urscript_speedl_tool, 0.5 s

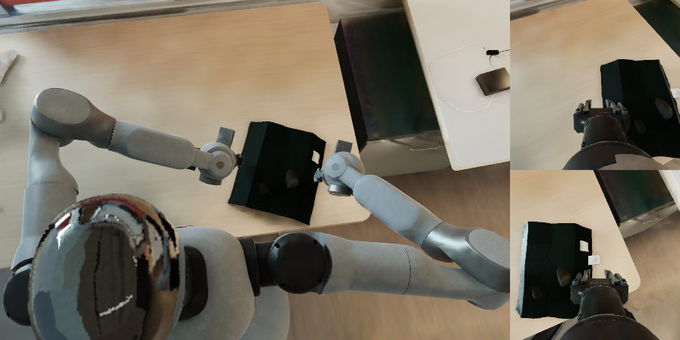R 229 1131 310, 6 98 18, 97 -1 -26, 44. L -74 1132 396, 10 92 38, 97 0 -26, 45. Camera 1197, 0 96 29, 100 0 0

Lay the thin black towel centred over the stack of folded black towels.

speedl(in_tool([-0.091, 0.060, -0.174, 0.01, 0.00, 0.02]), a=5) # right
rq_move(79) # right
speedl(in_tool([-0.054, -0.093, -0.189, 0.01, -0.01, 0.01]), a=5) # left
rq_move(80) # left
